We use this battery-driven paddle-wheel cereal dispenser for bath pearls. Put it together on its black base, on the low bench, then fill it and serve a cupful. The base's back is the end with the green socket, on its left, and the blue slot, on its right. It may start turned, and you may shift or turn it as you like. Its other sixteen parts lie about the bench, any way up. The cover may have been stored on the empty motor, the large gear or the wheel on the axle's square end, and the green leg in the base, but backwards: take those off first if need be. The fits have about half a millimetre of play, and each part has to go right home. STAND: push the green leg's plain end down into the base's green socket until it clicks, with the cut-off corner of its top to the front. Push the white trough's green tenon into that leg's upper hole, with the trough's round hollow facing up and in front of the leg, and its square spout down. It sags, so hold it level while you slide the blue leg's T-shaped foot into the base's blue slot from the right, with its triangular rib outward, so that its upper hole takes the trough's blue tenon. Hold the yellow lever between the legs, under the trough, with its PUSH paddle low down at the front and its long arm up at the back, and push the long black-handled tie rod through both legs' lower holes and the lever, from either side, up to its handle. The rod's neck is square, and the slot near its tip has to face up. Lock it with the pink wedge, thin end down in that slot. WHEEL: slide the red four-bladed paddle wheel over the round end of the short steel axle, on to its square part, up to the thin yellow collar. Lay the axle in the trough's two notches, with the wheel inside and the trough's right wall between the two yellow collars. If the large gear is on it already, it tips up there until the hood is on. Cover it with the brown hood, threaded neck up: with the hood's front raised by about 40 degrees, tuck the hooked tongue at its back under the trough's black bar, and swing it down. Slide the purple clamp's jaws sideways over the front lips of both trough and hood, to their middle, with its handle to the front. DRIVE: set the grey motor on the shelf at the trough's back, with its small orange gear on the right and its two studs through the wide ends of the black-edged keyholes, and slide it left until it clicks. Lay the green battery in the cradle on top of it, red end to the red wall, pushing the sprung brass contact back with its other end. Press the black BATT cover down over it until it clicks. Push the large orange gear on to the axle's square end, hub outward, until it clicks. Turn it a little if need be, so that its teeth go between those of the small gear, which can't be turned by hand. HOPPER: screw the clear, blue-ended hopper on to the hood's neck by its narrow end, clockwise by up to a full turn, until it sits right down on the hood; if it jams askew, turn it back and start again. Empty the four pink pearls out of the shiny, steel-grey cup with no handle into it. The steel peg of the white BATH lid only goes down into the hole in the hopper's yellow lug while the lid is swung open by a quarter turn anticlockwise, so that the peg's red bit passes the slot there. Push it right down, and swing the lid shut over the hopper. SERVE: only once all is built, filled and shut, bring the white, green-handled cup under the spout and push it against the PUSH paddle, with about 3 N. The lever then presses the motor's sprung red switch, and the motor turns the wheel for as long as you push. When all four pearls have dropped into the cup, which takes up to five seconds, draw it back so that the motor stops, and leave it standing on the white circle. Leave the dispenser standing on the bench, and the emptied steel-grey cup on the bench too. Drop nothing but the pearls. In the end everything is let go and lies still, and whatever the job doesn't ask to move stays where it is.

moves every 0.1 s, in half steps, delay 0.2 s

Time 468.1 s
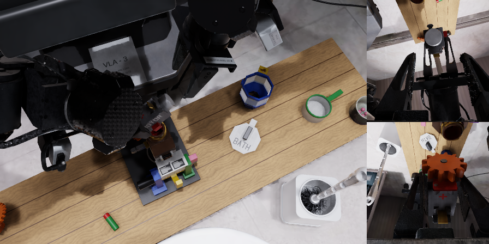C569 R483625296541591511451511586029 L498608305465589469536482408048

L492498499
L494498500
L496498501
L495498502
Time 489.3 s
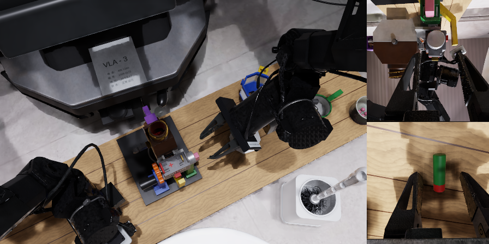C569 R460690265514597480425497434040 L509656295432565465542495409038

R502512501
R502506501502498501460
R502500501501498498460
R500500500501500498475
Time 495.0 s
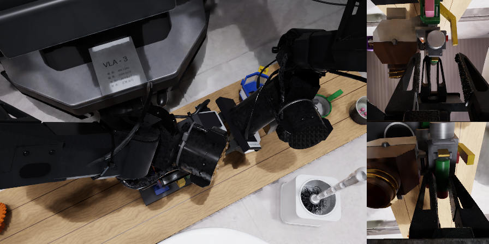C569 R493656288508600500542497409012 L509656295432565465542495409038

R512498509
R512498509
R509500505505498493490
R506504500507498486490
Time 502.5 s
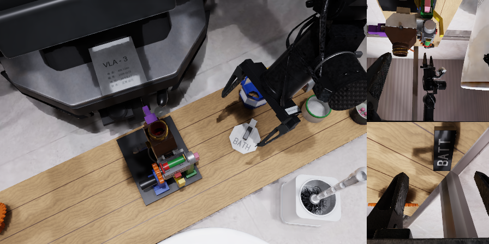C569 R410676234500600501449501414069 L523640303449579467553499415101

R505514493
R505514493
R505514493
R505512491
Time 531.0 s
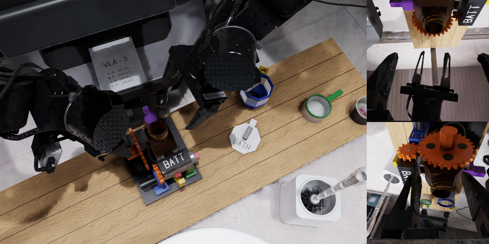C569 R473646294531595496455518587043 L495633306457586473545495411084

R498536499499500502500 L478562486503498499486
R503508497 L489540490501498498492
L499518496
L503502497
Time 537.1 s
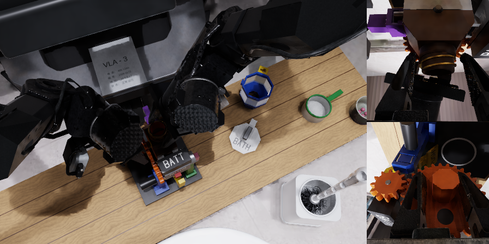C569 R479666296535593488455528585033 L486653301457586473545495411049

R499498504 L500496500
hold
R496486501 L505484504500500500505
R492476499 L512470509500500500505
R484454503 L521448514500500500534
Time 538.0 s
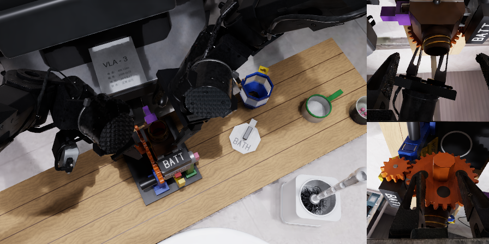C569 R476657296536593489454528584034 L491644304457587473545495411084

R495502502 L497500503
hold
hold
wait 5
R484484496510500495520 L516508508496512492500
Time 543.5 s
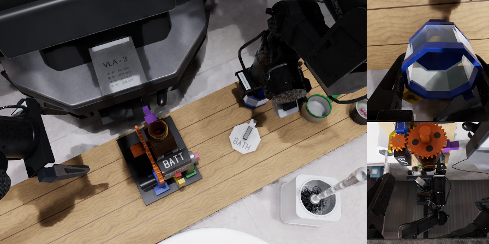C569 R456635293556579523460502591100 L540680336500600500408500462064

hold
L499484502
L499466504
L487442478502492501490
L473428450504486501490
L453422413499480502490
L443422399497476501490
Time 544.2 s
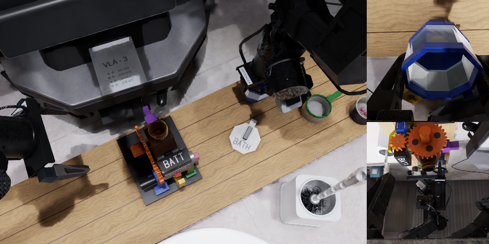C569 R456635293556579523460502591100 L539674336500600505409502458064

L431422401497476501490
L429420407497474501490
L422418417496474501490
L417418423496476501490
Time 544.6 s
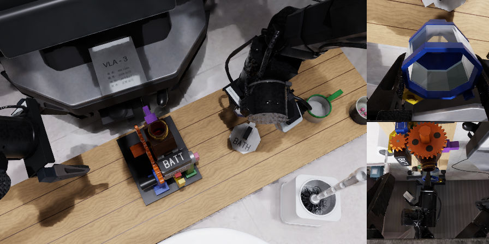C569 R456635293556579523460502591100 L529660320501600507420505441064

L405418438494478500490
L401418450492476499490
L394418464491478501490
L392420474491480501490
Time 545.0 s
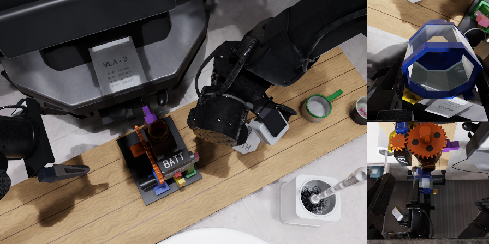C569 R456635293556579523460502591100 L514645308503600505435506425064

L389420483489480502490
L387422489486480503490
L423464496490490505490
L458504498494500504490
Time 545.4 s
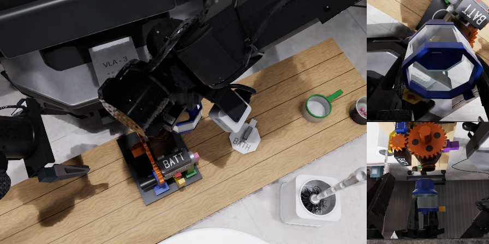C569 R456635293556579523460502591100 L496630303504600500451502413064

L489524500
L495522502
L495518502500498500490
L496514501
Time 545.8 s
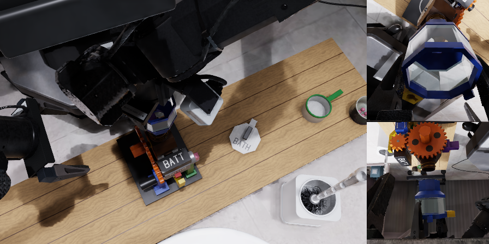C569 R456635293556579523460502591100 L488630303502600496453498412064

L497512501
L497510501
L498510499
L498508499
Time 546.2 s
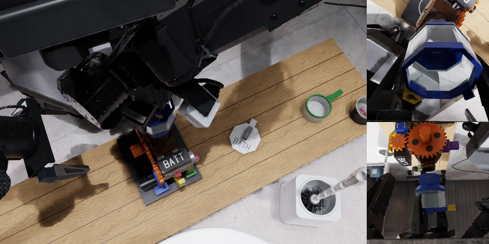C569 R456635293556579523460502591100 L487633303503600496454498411064

L500508500
hold
hold
hold
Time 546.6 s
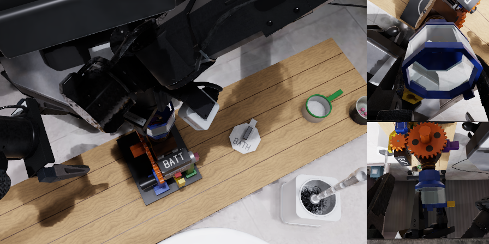C569 R456635293556579523460502591100 L487634303503600496454498411064

hold
L499502502
L499508502
L502512501
L502514501
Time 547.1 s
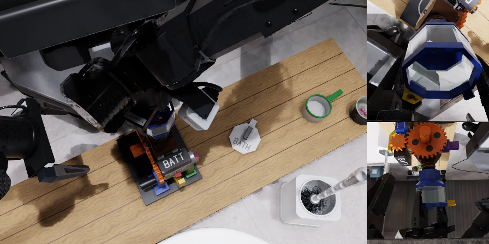C569 R456635293556579523460502591100 L487635303503600496454497411064

L502514501
L500514500
L502516501
L502516501
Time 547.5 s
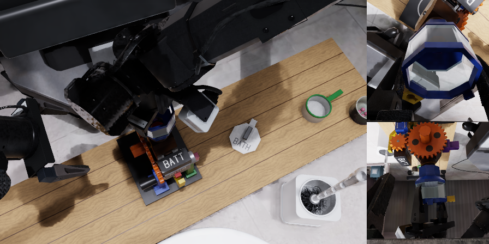C569 R456635293556579523460502591100 L487637303503600496454497411064

L502510501
L502510501
L500512500
L501510503
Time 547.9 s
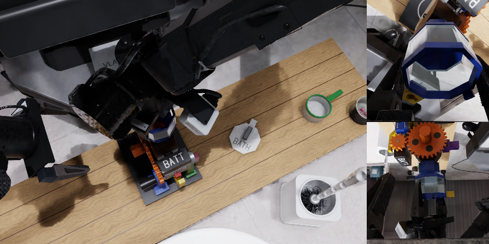C569 R456635293556579523460502591100 L487640303503600496454497411064

L501506503
hold
hold
hold
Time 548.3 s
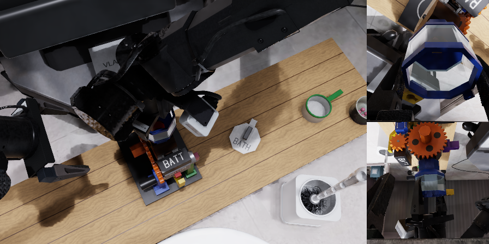C569 R456635293556579523460502591100 L487641303502600496454497411064

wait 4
L502504501501524498490
L503506499501550496490
L503506499501558496490
L502504501501558496490
L502504501501556496490
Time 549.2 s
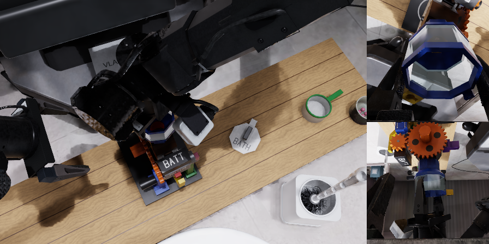C569 R456635293556579523460502591100 L487641302502600495434498425064

L502504501501556496490
L502504501501558496490
L502504501501558496490
L502504501501558496490
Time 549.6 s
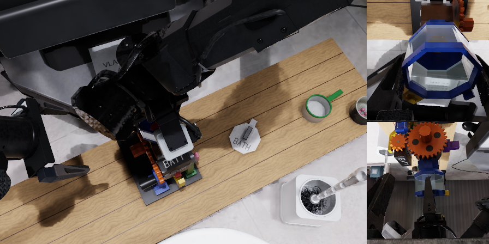C569 R456635293556579523460502591100 L487641302502600495408500460064

L502504501501558496490
L500504500501556496490
L501504498501556496490
L503504499501558496490
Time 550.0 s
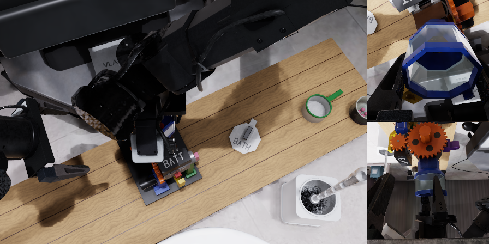C569 R456635293556579523460502591100 L487641302502600494400502503064

L502504501501558496490
L502504501501556496490
L503504499501556496490
L503504499503558497490
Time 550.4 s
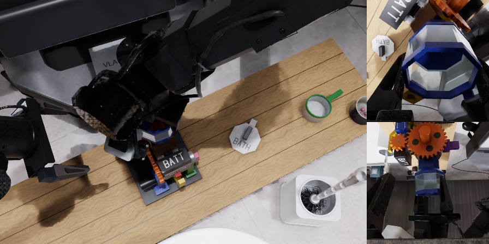C569 R456635293556579523460502591100 L487641302502600494411504545064

L502504501503558497490
L502504501501556496490
L502504501501556496490
L502504501501558496490
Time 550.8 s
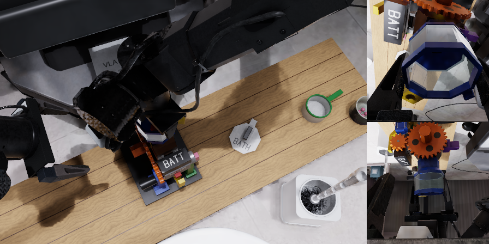C569 R456635293556579523460502591100 L487642302502600494438505578064

L502504501503558497490
L502504501503558497490
L503502499501558496490
L502502501501558496490
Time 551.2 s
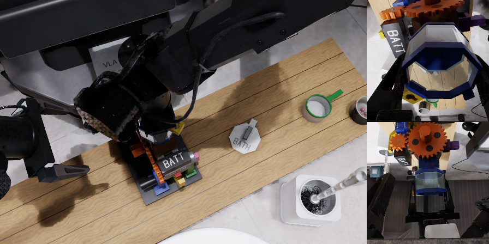C569 R456635293556579523460502591100 L487642302501600495477505597064

L504502501501558496490
L502502501503558497490
L504502501503558497490
L503502499501558496490
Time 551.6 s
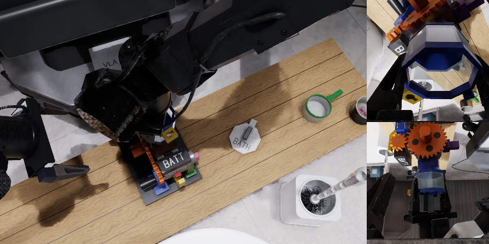C569 R456635293556579523460502591100 L487642303501600495521505598064

L503502499501558496490
L502502501501558496490
L502502501501558496490
L502502501501558496490
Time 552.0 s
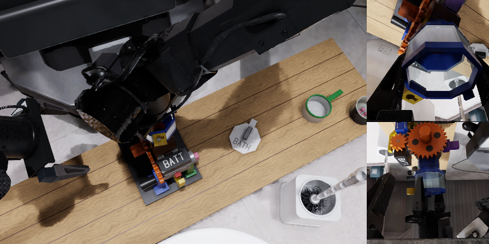C569 R456635293556579523460502591100 L487642303500600496560503580064

L502502501501558496490
L502502501501532496490
L500502500501512498490
L497504501503506499490
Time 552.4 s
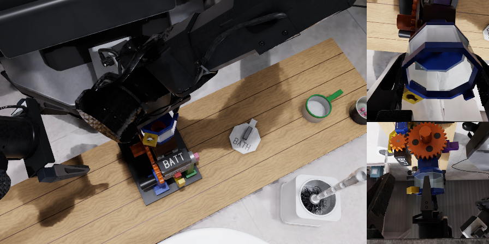C569 R456635293556579523460502591100 L487642302501600496585501552064

L499504504503506499490
L497504503501506498490
L499504504501506498490
L497504503
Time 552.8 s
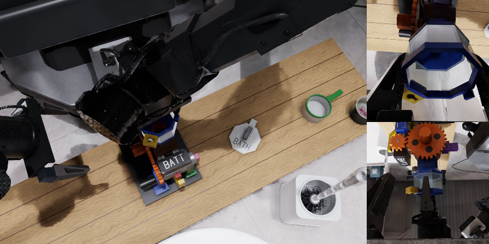C569 R456635293556579523460502591100 L488642302501600496586501551064

L497504503
L497504503
L496504505
L497504503
L497504503
L497504503
L499504504502502501490
L501502504502500501490
L503502503500500500517
L501502503501500498517
L501502503501500498515
L499494497
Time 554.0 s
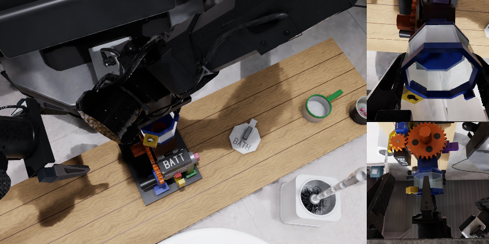C569 R456635293556579523460502591100 L488642303501600496586501550071

L499492496
L499492496
L499494497
L498482495
